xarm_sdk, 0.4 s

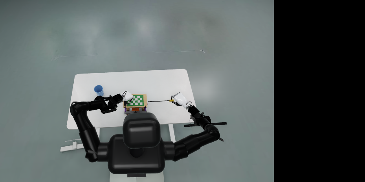R 440 -310 122, 17 69 -71, 83 29 48, 15, tips -45 125 182, -48 164 202, -49 123 148, -68 130 138, -88 137 128. L 406 57 161, -23 -21 -95, 78 -63 -6, 12, tips 36 116 189, 39 167 199, 43 125 148, 65 130 140, 85 134 133. Camera -90 -7 1309, 47 0 -88, -1 -100 0
right.set_servo_cartesian([440.3, -310.3, 122.4, 146.1, -31.3, 128.7])
right.set_gripper_position(136)
right.move_thumb(-44.6, 124.9, 182.5)
right.move_index(-48.1, 164.0, 201.8)
right.move_middle(-49.2, 123.4, 148.5)
right.move_ring(-68.3, 130.0, 137.7)
right.move_little(-87.5, 136.8, 127.8)
left.set_servo_cartesian([406.4, 57.1, 161.5, -176.6, 17.8, 52.2])
left.set_gripper_position(111)
left.move_thumb(36.3, 115.8, 188.8)
left.move_index(39.1, 166.7, 199.2)
left.move_middle(43.3, 125.0, 147.7)
left.move_ring(64.6, 130.2, 140.5)
left.move_little(85.4, 134.2, 133.0)

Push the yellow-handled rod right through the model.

right.set_servo_cartesian([440.7, -310.9, 122.5, 146.1, -31.2, 128.7])
right.set_gripper_position(51)
right.move_thumb(-44.6, 124.7, 182.6)
right.move_index(-48.1, 164.1, 201.9)
left.set_servo_cartesian([405.9, 57.2, 153.9, -176.7, 17.8, 52.2])
left.set_gripper_position(96)
left.move_thumb(36.3, 115.7, 188.8)
left.move_index(39.1, 166.8, 199.3)
